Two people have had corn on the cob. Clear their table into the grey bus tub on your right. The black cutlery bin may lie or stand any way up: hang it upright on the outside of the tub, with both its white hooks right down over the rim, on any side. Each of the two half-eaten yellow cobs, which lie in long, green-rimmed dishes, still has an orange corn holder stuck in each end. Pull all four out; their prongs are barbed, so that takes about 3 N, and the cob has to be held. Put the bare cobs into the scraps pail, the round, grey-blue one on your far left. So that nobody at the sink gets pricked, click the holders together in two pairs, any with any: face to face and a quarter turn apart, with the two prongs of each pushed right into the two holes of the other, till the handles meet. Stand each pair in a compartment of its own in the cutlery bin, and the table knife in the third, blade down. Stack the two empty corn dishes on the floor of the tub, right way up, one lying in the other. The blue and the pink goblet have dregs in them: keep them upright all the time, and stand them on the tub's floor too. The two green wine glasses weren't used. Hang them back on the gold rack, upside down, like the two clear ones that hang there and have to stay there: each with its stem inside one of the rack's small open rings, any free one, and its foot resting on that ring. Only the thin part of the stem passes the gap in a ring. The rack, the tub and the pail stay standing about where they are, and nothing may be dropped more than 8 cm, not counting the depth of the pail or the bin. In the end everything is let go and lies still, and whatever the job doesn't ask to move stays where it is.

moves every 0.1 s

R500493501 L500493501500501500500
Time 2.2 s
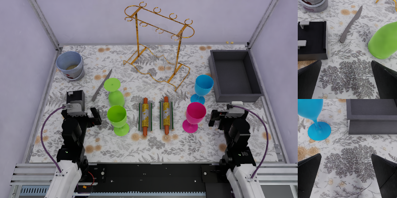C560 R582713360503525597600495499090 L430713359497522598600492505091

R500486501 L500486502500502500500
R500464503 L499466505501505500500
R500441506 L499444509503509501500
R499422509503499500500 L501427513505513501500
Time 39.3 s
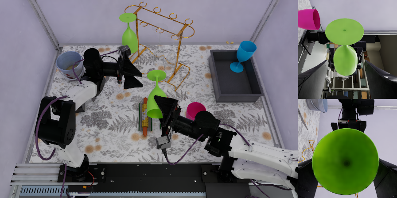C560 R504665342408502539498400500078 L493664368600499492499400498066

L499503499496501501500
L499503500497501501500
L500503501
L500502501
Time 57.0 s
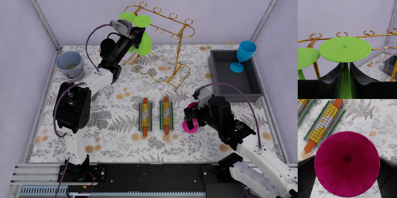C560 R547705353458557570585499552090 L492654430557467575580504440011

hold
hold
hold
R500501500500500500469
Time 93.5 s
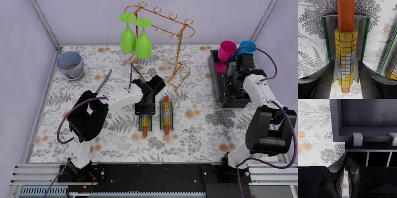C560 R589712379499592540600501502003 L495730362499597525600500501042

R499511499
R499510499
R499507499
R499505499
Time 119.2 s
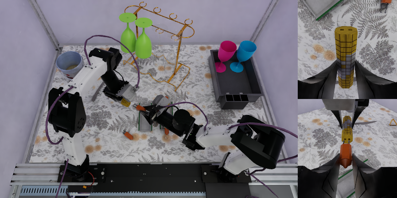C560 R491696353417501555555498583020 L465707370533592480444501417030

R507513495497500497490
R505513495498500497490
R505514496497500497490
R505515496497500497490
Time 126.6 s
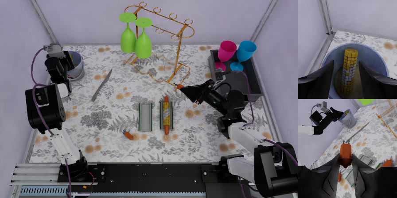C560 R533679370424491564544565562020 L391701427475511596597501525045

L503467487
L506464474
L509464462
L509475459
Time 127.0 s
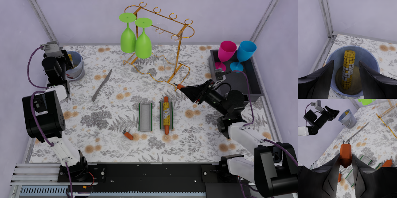C560 R533679370424491564544565562020 L393691420475507597597501525045

L511487458496500499500
L514496458494499497500
L516501456493499497500
L522505458490497494500
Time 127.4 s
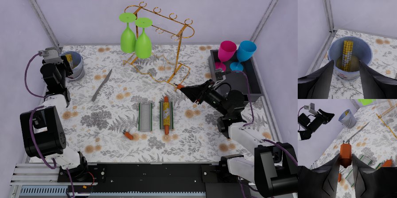C560 R533679370424491564544565562020 L397688408474509596597500526045

L527509461488496493500
L530515464485495491500
L530523463482493490500
L528528462480492489500
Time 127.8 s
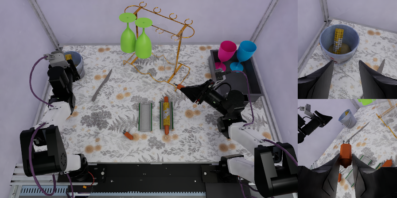C560 R533679370424491564544565562020 L409687399474518595596495528045

L528531461479491489500
L517527469483492492500
L516527468482491492500
L517527466482491492500
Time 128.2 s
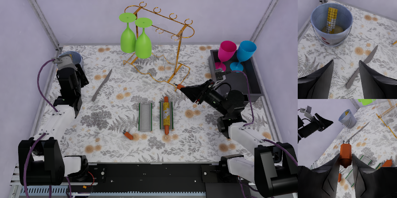C560 R533679370424491564544565562020 L418692392471533590594490533045

L524526461481491491500
L519516469486493493500
L517513469486492493500
L517512468485490493500
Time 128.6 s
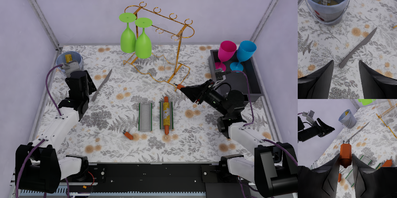C560 R533679370424491564544565562020 L426699384471547584591487539045

L523511465484490492500
L518504473488492494500
L515504470488491494500
L515506468487490493500
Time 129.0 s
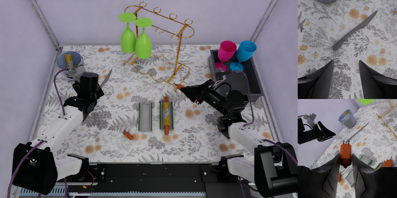C560 R533679370424491564544565562020 L435702377471558576588485545045

L521508464485489492500
L516505471488492495500
L514508469486491495500
L515512467484490495500
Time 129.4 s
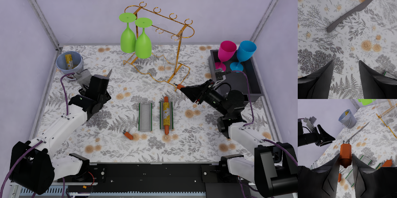C560 R533679370424491564544565562020 L444704371474567570584481550045

L521514463482490494500
L515510469486492497500
L513510468486491497500
L514510466485490496500
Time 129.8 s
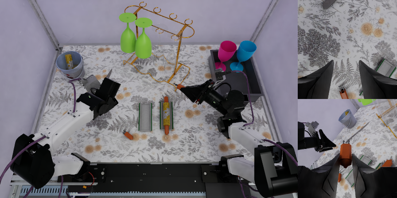C560 R533679370424491564544565562020 L452708364476576560580481557045

L521510463483490494500
L515508469486493496500
L514509467485492496500
L516509465484492495500
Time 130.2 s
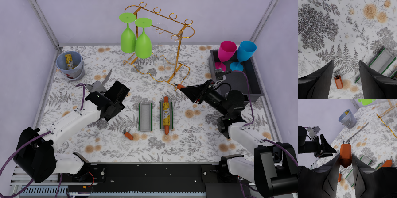C560 R533679370424491564544565562020 L459711358478582553576480562045

L524511461482492494500
L517507468484494496500
L516508467484493496500
L517508466483492495500
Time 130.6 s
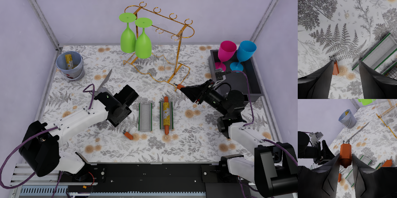C560 R533679370424491564544565562020 L469715351483589542571481568045

L521509462483492495500
L516507467485494497500
L509509472487495498500
L504511478488495499500
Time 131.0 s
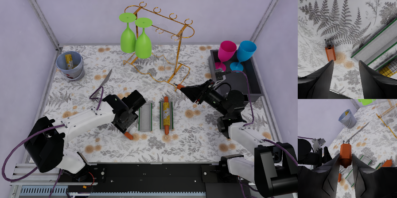C560 R533679370424491564544565562020 L477718345489594533566482573045

L502513480489496500500
L500516479489497502500
L499516480490498502500
L496513482492498503500
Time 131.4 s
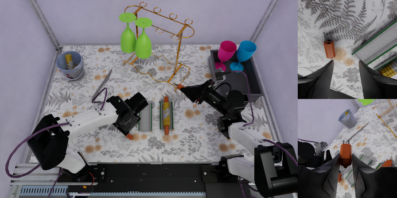C560 R533679370424491564544565562020 L480722342491596528563484576045

L493512485493499503500
L491511487494499504500
L490513488494500505500
L490513488494500505500
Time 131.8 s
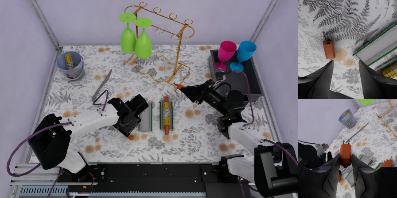C560 R533679370424491564544565562020 L480724341492596527562483576045

L490513488494500505500
L489510488494500505500
L489507488494500505500
L489505488494501505500
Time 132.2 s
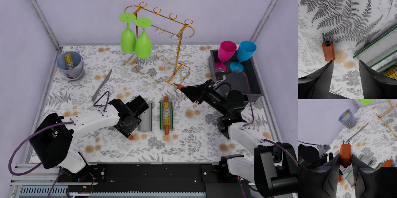C560 R533679370424491564544565562020 L481726342492596527562483577045

L488504488494501505500
L488505488494501506500
L488504488494501506500
L488504488494501506500
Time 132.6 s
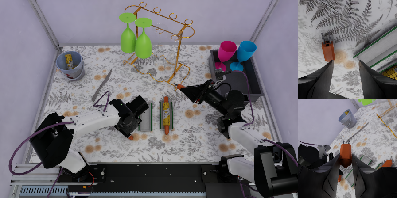C560 R533679370424491564544565562020 L481726341493596527562483577045

L489503490495501505500
L491502491496500504500
L493501494497500503500
L496501496
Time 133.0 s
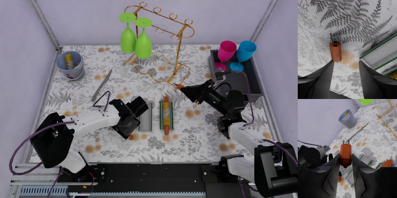C560 R533679370424491564544565562020 L479727339489597523563489577045

L498500499
hold
hold
hold
hold
hold
hold
L502499501
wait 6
L500500501
L499501501
L496504501499499501500
L494507500498498501500
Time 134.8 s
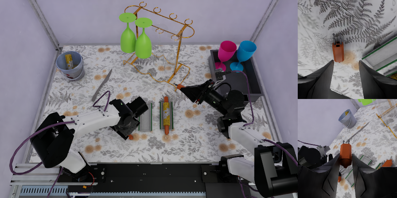C560 R533679370424491564544565562020 L478727338488597522563490577045

L492510498497498502491
L491512498497498503491
L492513497496498504493
L493514497496499504500
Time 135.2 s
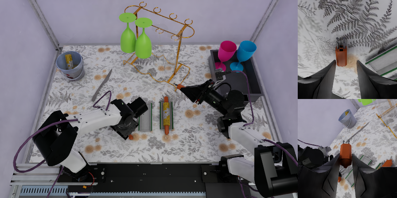C560 R533679370424491564544565562020 L476730338485597519562495578037

L494514497496499504500
L494512497497499503500
L495510498498499503500
L495508498498499502500
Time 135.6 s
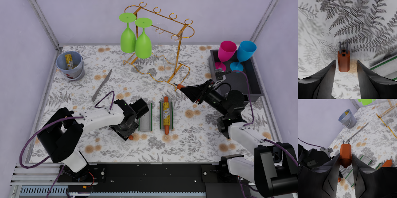C560 R533679370424491564544565562020 L476733337482597516562499578037

L496506498499499501464
L496504499499499501464
L496503499500499501478
L496503499499499501482
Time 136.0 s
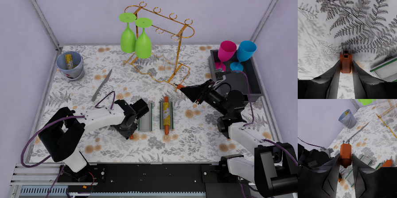C560 R533679370424491564544565562020 L476733337481597515562500578020

L496503499499499501482
L496503499500499501482
L496503499
L497503499
L496503499
L497503499
L496498499
L496493499
L496481499
L496468500
L497461502501505503490
L500457507504510503490
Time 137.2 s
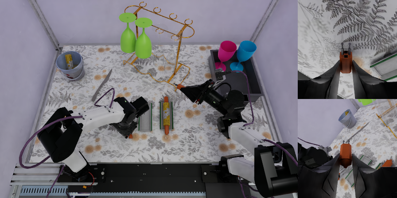C560 R533679370424491564544565562020 L475729337480597514563502578020

L498463509506517506490
L494471510508522509490
L493474512509525511490
L495475513510528511490
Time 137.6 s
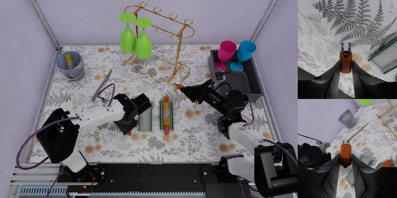C560 R533679370424491564544565562020 L474724339476595521576504565020

L498473516511529510490
L498472517512529510490
L500471519512529510490
L502470521513529509490
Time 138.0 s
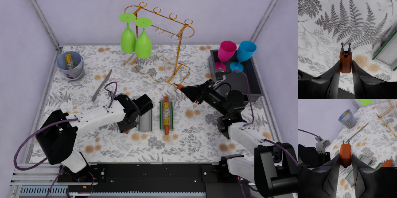C560 R533679370424491564544565562020 L472721341473591532589512543020

L504470523513529508490
L504470523514529507490
L505470523515529507490
L506470523515529507490
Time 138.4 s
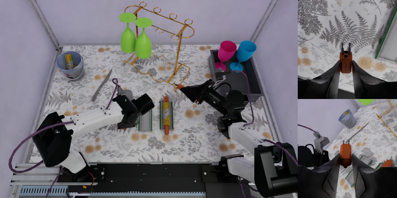C560 R533679370424491564544565562020 L472716345476587544597518519020

L504472522514529508490
L502475521513529509490
L501477520513529509490
L502476519513529509490
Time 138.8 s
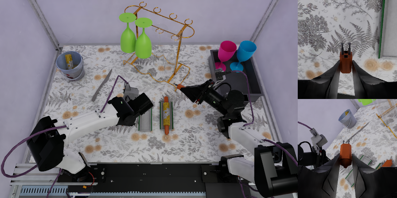C560 R533679370424491564544565562020 L471713348482582555596525493020

L504475520514529509490
L505474521514528508490
L506474521514528508490
L506474521514528508490
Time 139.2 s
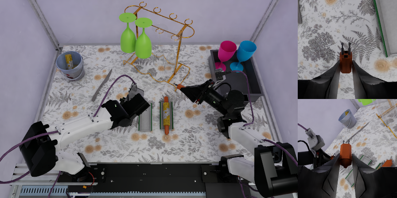C560 R533679370424491564544565562020 L471709352491577563588536469020

L506473521514528507490
L506473520514528507490
L507473521514528506490
L509474520513529506490
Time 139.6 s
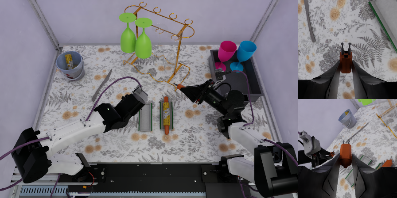C560 R533679370424491564544565562020 L470706355501572570573547451020

L510474519512529505490
L511473519512530505490
L512473519512530504490
L512473518513530504490
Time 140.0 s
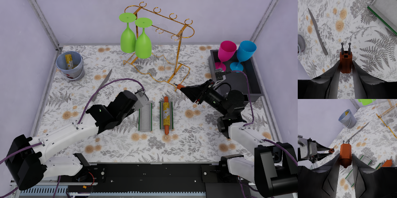C560 R533679370424491564544565562020 L469703359513569571553556436020

L513473517513530504490
L513472517513531504490
R496500499 L514470517513531504490
R491501499 L514470517513531504490
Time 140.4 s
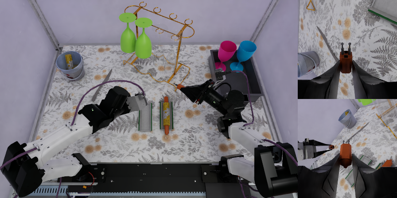C560 R533679370424491564544565562020 L468700363525567570531563429020

R479502497 L515471515513532505490
R468504496 L515470514513533504490
R460506496 L515469514514533504490
R460506498 L516466514514533503490
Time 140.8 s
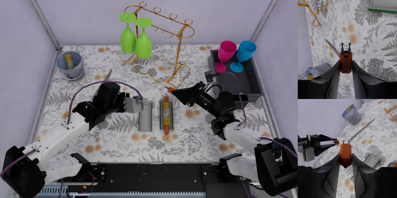C560 R524681367422492562542567562020 L467699366535568565509566426020

R461503501503504500490 L517463514515533503490
R461497503506505501490 L517461514515534503490
R461493504507505502490 L517460514514533503490
R461491503508505502490 L517464512513533504490
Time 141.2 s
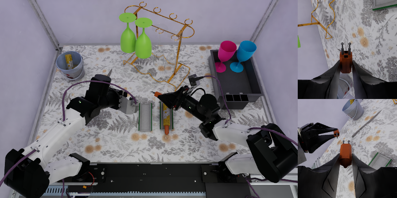C560 R510686364421496561543568560020 L467694370547566559485571432020

R462489502508505502490 L516471508511527503490
R466488502508505503490 L516475504509522502490
R474488503507505503490 L514477502507516500490
R479489503507505503490 L513477502506512498490
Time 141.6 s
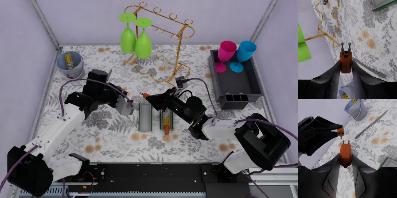C560 R498688363422495562544566561020 L468692372554567551467573440020

R483488503506504503490 L510478503506508496490
R483488501506503502490 L509480502505505496490
R485489500506502502490 L509480502505504495490
R487490500505501502490 L509480502505503495490
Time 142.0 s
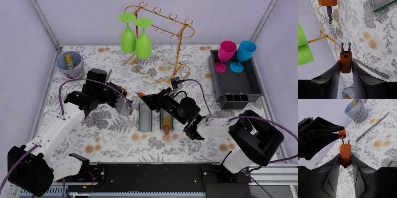C560 R493687364423494564545566561020 L469691372556567550465573441020

R489491500505501502490 L508481503504503496490
R490491499505501502490 L506484503504502496490
R489490498505500502490 L504488502503501497490
R488490497505500502490 L502496500
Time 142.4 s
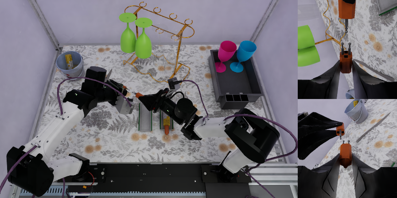C560 R490688364424493564545566560020 L471687372559564550466575444020

R491490498505500502490 L500497501
R494490498504500502490 L500498501
R496491499504500501490 L500498501
R497490499504500501490
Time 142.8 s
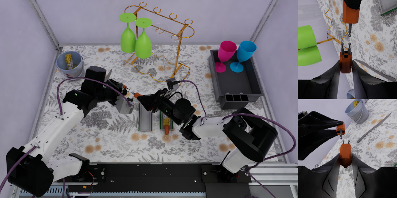C560 R489688364424493565545565561020 L471686372559562551466577445020

R497490499504500501490
R497491498504500501490 L499502500
R497492498504499501490 L499503499
R498493498503499501490 L499503499
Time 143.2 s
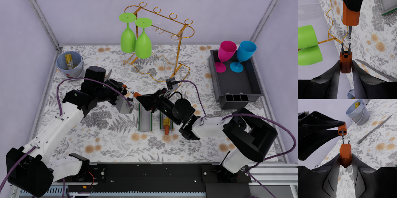C560 R489686363424491564545564562020 L471686373560562551467577446020

R499495499 L499503499
R499497499 L499503499
L499503499
L499503499
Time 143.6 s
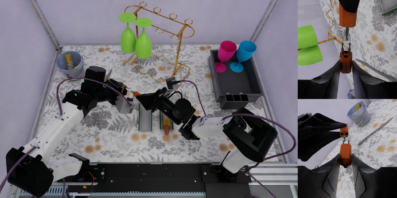C560 R488685363424490564545563563020 L471686373560562551467577446020

L499503499
L499503499
L499503499
L499503500
L499502500
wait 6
L501501500
L502501500
L505501499
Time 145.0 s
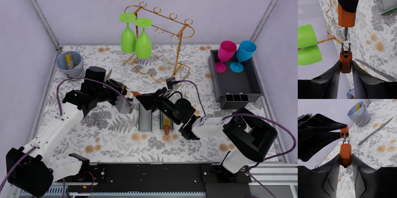C560 R488685363424490564545563563020 L471686373559562551467577445020

L507501498500499499490
L507501498
L508500497
L508497498501501499490
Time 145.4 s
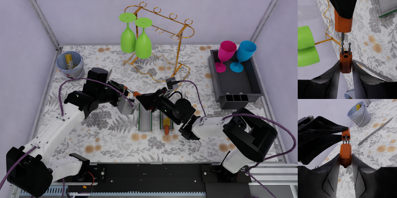C560 R488685363424490564545563563020 L472688372559563551467576443020

L508495499
L507495499
L507495499
L506495500
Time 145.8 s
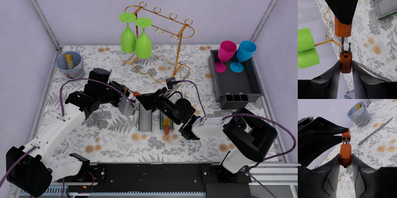C560 R488685363424490564545563563020 L474688371559563550467576443020

L505495501
L503495501
L503495501
L503495501
L503495501
L503495501
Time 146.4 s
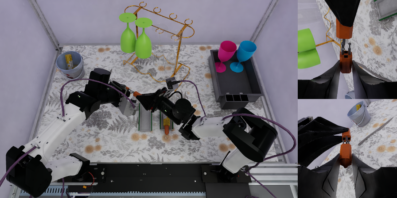C560 R488685363424490564545563563020 L474687371559563550467576444020

L502496501
L501497501
L500498500
L500498500
